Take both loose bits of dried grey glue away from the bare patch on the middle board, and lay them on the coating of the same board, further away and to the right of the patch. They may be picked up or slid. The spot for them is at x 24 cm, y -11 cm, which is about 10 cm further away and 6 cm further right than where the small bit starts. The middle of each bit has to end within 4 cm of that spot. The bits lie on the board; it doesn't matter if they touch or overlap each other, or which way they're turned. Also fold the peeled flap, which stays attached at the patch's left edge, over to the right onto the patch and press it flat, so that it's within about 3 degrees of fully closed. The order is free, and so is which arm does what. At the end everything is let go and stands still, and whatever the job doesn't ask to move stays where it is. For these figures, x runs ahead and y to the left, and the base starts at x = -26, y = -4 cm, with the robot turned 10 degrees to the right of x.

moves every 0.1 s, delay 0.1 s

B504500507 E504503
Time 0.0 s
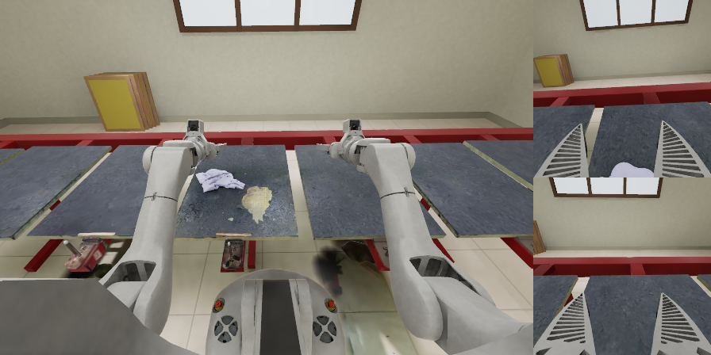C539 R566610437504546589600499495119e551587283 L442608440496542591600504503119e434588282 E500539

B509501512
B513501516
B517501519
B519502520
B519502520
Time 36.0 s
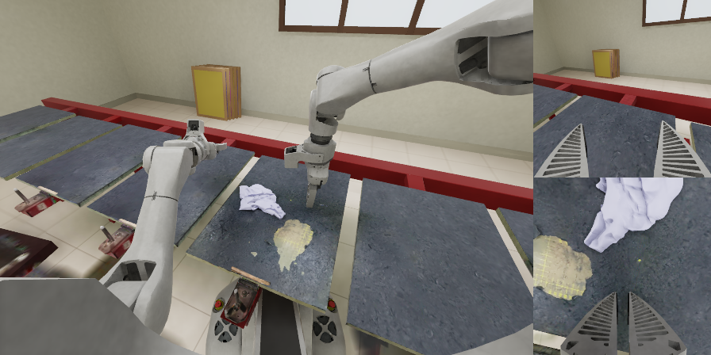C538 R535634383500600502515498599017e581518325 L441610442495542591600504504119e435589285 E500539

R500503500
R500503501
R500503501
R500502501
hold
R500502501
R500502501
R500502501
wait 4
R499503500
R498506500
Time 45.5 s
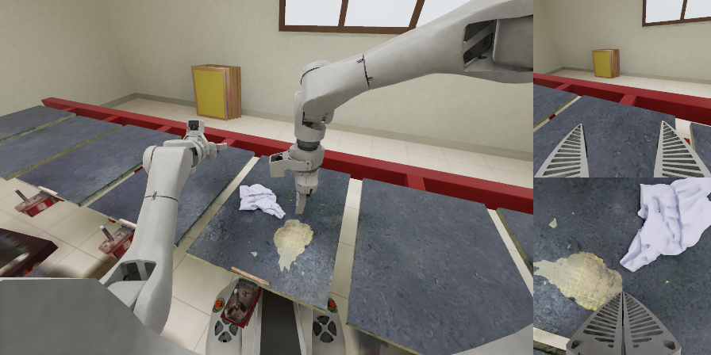C538 R522631370500600502505498600000e580515326 L441610442495542591600504504119e435589285 E500539

R473496479500497500500
R472498477500496500500
R474500477499496499500
R474502477499497499500
R471503477499497500500
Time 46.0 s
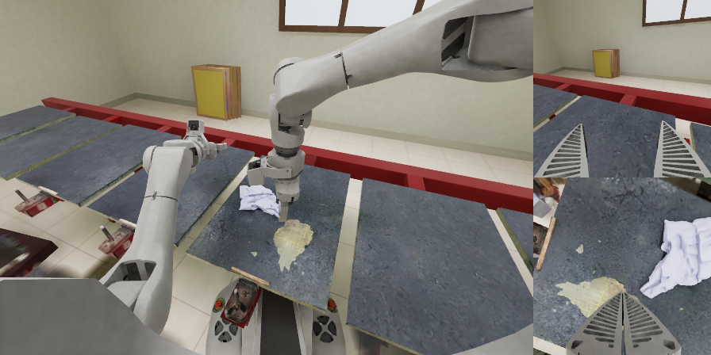C538 R508629360500600502499498600000e572515327 L441610442495542591600504504119e435589285 E500539

R474504478499496500500
R478506481499497500500
R482507484500498500500e482496501
R485507487e483493500
R485502495501498500500
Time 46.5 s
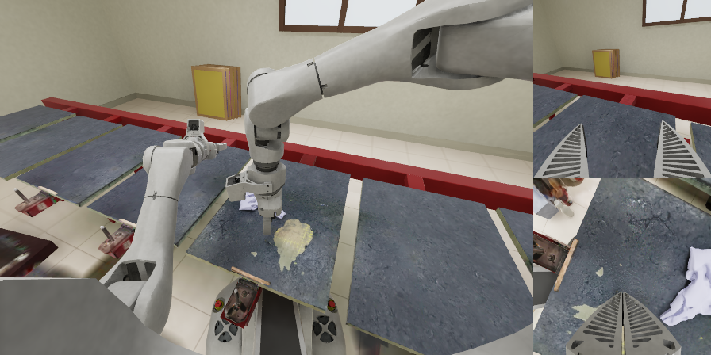C538 R497632351500600501494499600000e564517328 L441610442495542591600504504119e435589285 E500539

R489502495
R492502495
R494504495499499500500e492494499
R496505496e493492499
R494502499
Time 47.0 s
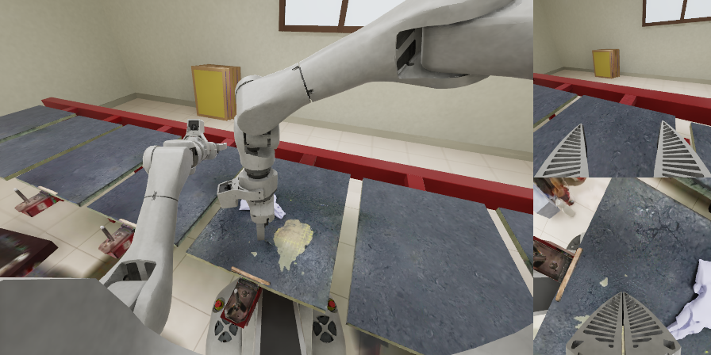C538 R493635348501600501492499600000e559516328 L441610442495542591600504504119e435589285 E500539

R495503499
R497505498500499500500
R498504497
R499501499
hold
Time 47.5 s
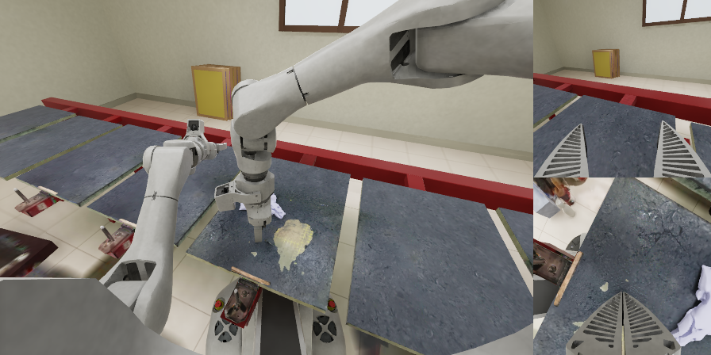C538 R492636348500600502491498600000e557516328 L441610442495542591600504504119e435589285 E500539

hold
R502503500
R504506501
R506506501
R506504500
R505501500
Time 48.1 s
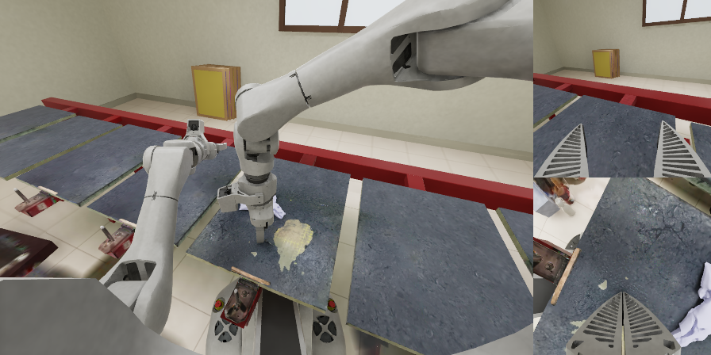C538 R493638348500600502491498600000e558516328 L441610442495542591600504504119e435589285 E500539

R505499500e503492500
R505497501e503489500
R506494502
R508493501
R509493501
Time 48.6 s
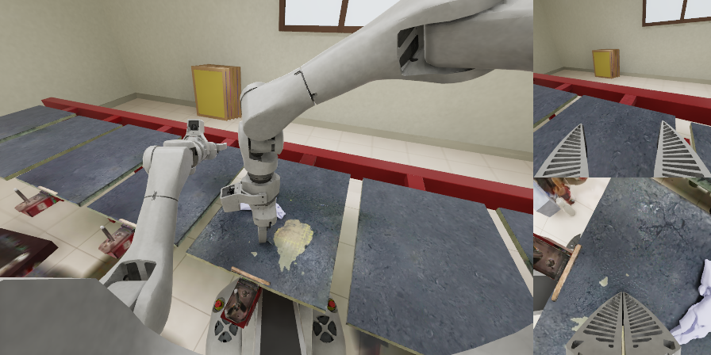C538 R495637348499600502490498599000e560514328 L441610442495542591600504504119e435589285 E500539

R511493501
R512493500
R513495500
R514497500
R514500501
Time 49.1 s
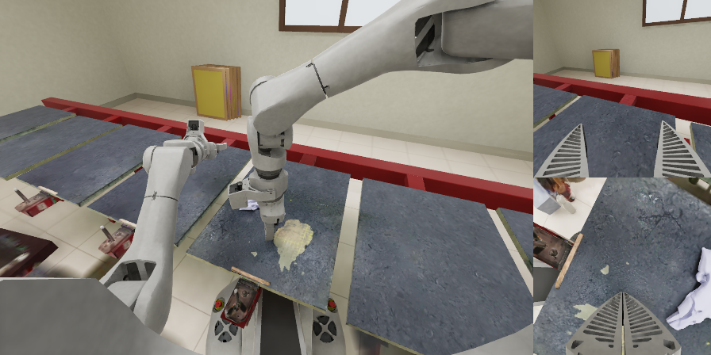C538 R500635348500600502490498600000e564511328 L441610442495542591600504504119e435589285 E500539

R513502502
R508501502
R506501503
R506502503
R506502502
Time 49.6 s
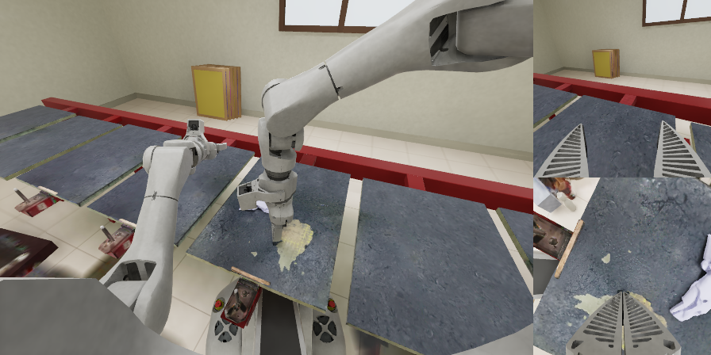C538 R505636348500600501491499600000e568511328 L441610442495542591600504504119e435589285 E500539

R503501502
R502501502
R502502502
R502503501
R501503500
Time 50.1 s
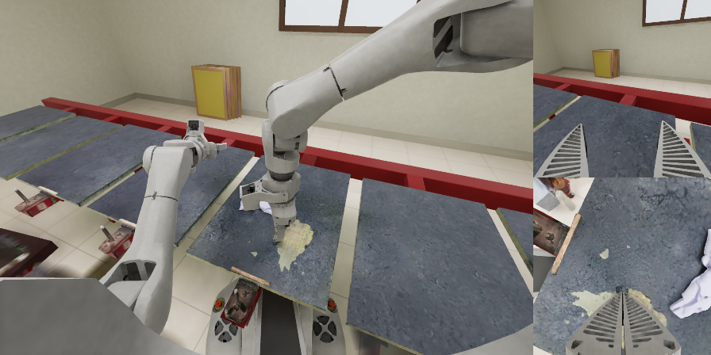C538 R507637349500600502491498600000e569511327 L441610442495542591600504504119e435589285 E500539

R500503500
R500502500
R500502500
R500502500
R500502500
R500502501
R500502501
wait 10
R502495501
R505489501
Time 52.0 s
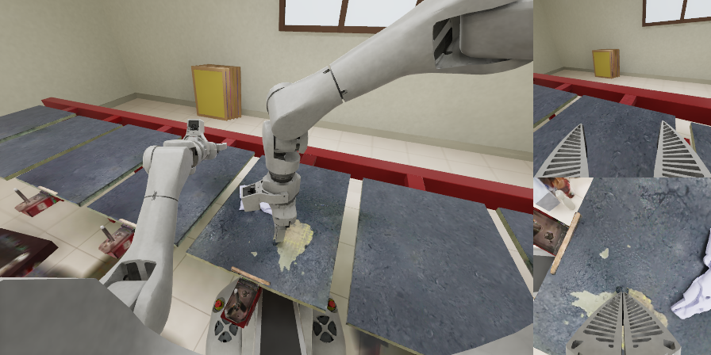C538 R507638349500600502491499600000e570511327 L441610442495542591600504504119e435589285 E500539

R516475504500500500540
R525465507500501500540
R532464511501501500540
R536467511501500501536
R524478508501500501526e526487490
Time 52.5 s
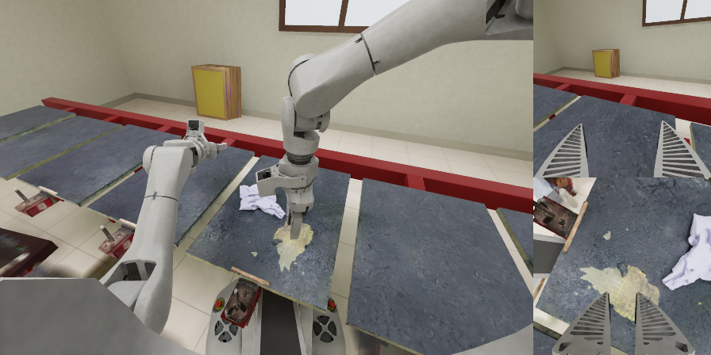C538 R518626350501600501491499600051e579502324 L441610442495542591600504504119e435589285 E500539

R510488505501500501511e513497495
R506495501
R506495501
R506495502
R504496501
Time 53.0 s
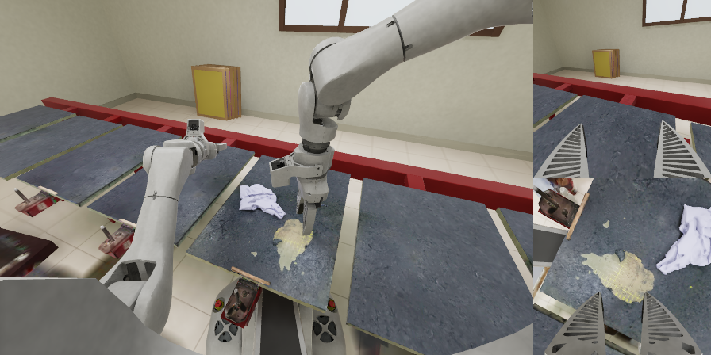C538 R524621352500600501491499600068e586498321 L441610442495542591600504504119e435589285 E500539

R501498500
R500498500
hold
hold
hold
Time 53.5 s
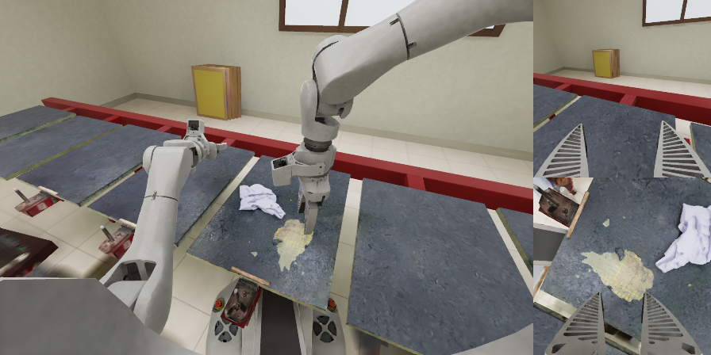C538 R525621352500600502491498600068e587498321 L441610442495542591600504504119e435589285 E500539

hold
hold
hold
hold
hold
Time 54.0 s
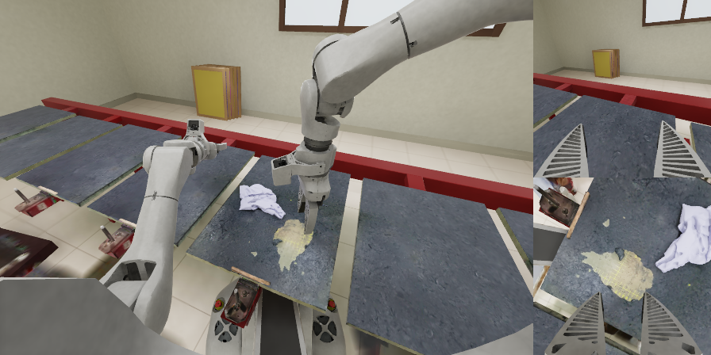C538 R525620352500600502491498600068e587498321 L441610442495542591600504504119e435589285 E500539

hold
hold
hold
hold
hold
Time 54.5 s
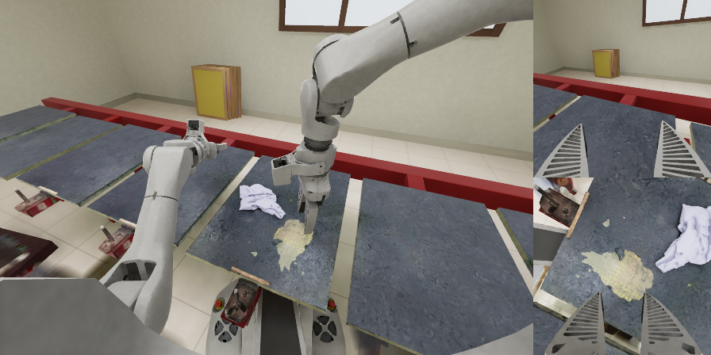C538 R525620352500600502491498600068e587498321 L441610442495542591600504504119e435589285 E500539

done
